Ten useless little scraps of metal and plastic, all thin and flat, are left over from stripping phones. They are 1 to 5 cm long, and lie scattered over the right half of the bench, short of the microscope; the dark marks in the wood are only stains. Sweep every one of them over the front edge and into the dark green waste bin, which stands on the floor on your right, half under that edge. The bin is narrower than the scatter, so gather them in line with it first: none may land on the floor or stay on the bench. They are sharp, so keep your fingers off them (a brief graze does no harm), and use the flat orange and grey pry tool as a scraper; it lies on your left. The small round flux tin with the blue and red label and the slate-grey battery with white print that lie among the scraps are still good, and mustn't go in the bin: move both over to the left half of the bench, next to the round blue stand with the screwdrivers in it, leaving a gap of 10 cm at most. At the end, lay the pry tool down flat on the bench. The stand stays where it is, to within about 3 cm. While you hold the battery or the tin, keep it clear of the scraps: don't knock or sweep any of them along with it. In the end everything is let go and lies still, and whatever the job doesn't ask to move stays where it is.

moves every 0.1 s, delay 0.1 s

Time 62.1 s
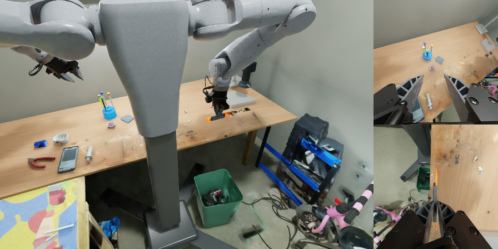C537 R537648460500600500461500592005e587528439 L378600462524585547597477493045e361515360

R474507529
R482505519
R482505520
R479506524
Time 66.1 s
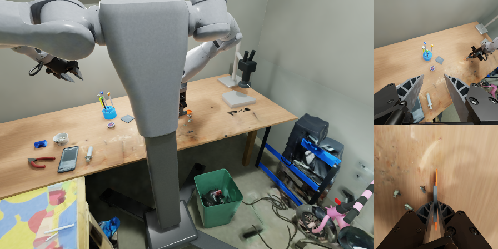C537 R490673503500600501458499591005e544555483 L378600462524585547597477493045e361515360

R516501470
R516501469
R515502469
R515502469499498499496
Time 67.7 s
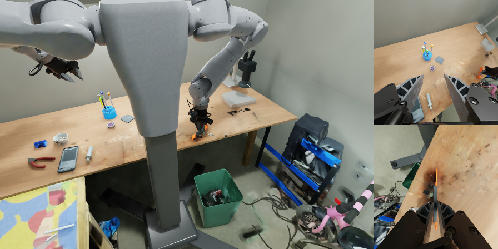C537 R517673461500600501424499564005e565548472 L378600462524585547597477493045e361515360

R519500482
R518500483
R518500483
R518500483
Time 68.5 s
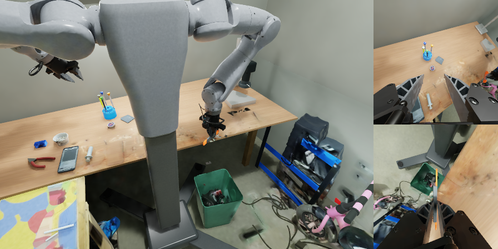C537 R531673450500600501424499564005e573544465 L378600462524585547597477493045e361515360

R518500483
R519500483
R519500482
R513489487
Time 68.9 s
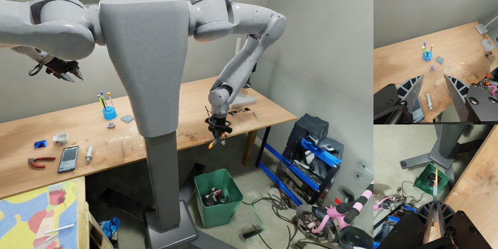C537 R538673444500600501424499564005e576542460 L378600462524585547597477493045e361515360

R508477492499502499496
R496473505500510500496
R488474514501516500496
R482474520502518501496
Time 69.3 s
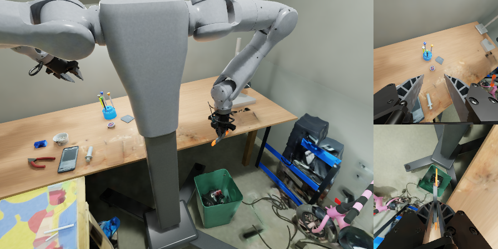C537 R539665442501600499429502571005e581536453 L378600462524585547597477493045e361515360

R480475521501519501496
R480475521501519500496
R479475522502518501496
R479475521502518501496
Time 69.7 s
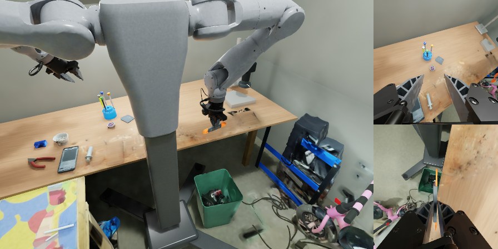C537 R532655449501600499452501587005e584533448 L378600462524585547597477493045e361515360

R480476521501518500496
R487485514501510501496
R494495507
hold
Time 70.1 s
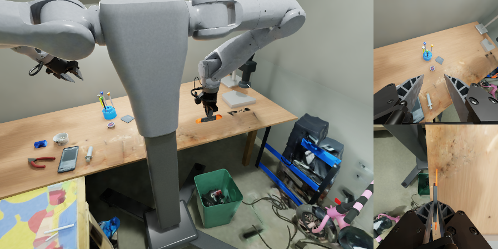C537 R526648455500600500469500595005e584532447 L378600462524585547597477493045e361515360

hold
hold
R498504505495505501496
R497509510490511501496
R498511520491513501496
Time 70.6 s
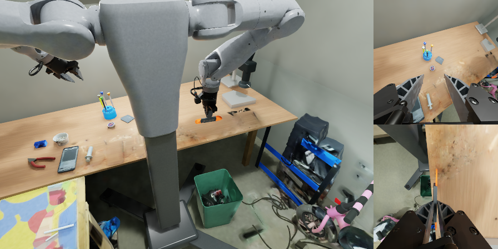C537 R525649455499600493476506597005e584533449 L378600462524585547597477493045e361515360

R497510519490512502496
R498510518490512501496
R498511518490513501496
R497511517490513501496
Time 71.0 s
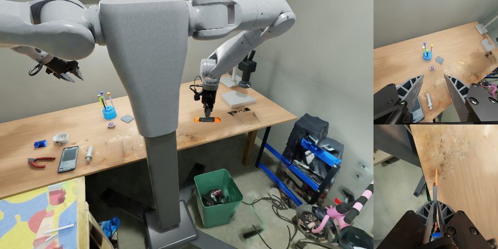C537 R524653461493597478495522597005e580535457 L378600462524585547597477493045e361515360

R499512516490512501496
R498512515489512502496
R499512515489513501496
R499512515489513501496
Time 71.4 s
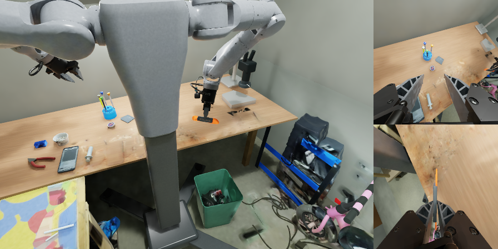C537 R522657467485592464513538592005e574537464 L378600462524585547597477493045e361515360

R498512514489512501496
R498512514489512501496
R497512513489512501496
R499513513489513501496
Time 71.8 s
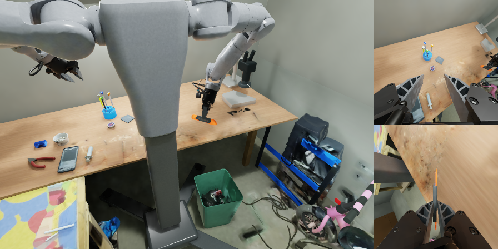C537 R521661472474584453529553580005e568542471 L378600462524585547597477493045e361515360

R498513513489513501496
R499515512490511500496
R498517510492509500496
R499521504495505500496
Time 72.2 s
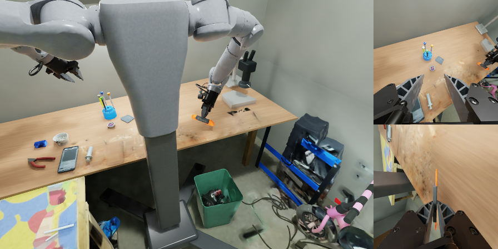C537 R520665478463576446541565564005e560550475 L378600462524585547597477493045e361515360

R501524500
R500517498
R499510498
R499504499500500500518
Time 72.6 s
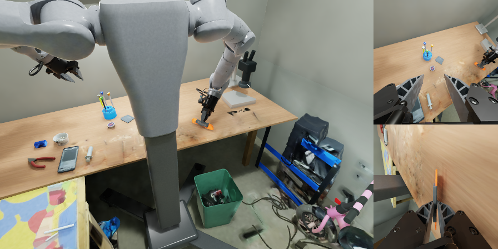C537 R520673479462575445543567561005e554557477 L378600462524585547597477493045e361515360

R500501499500500500518
R500500500500500501513
hold
hold
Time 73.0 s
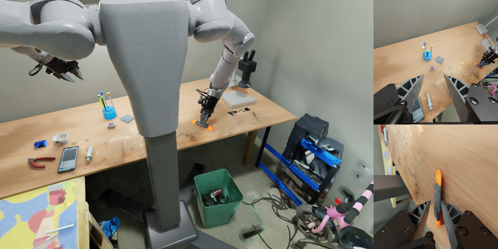C537 R520673479462574445542567561021e553558477 L378600462524585547597477493045e361515360

hold
hold
R503495503
R505490507
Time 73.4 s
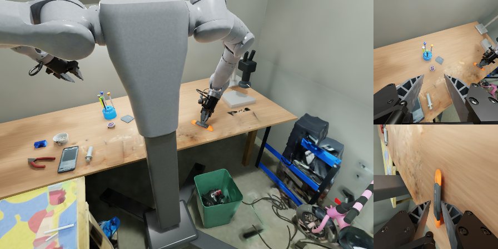C537 R520673479462574445542567561021e554558476 L378600462524585547597477493045e361515360

R507480510500501499505
R507472509500501499505
R506458509501500500513
R505448508501500500511
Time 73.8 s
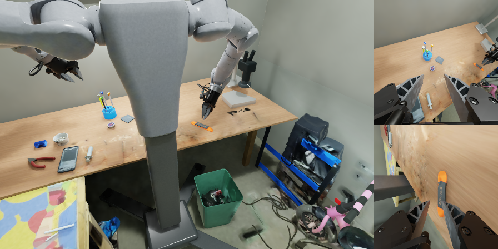C537 R522664481462574444543567560028e558551476 L378600462524585547597477493045e361515360

R504444509501501501515
R504444508501501501510
R503467506501501501506
R500489505
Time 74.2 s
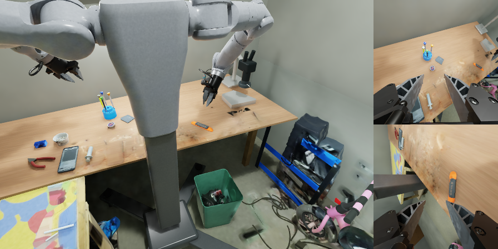C537 R523643484462574445543567561044e568539472 L378600462524585547597477493045e361515360

hold
hold
hold
hold
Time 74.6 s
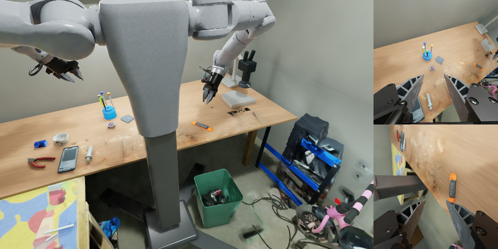C537 R523642484461574445542567561045e569538471 L378600462524585547597477493045e361515360

hold
hold
hold
hold
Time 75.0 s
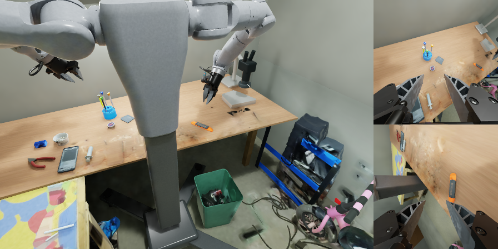C537 R523642484461574445542567561045e569538471 L378600462524585547597477493045e361515360

hold
hold
hold
hold
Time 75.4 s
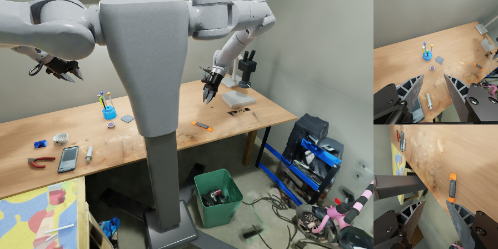C537 R523642484461574445542567561045e569538471 L378600462524585547597477493045e361515360

done
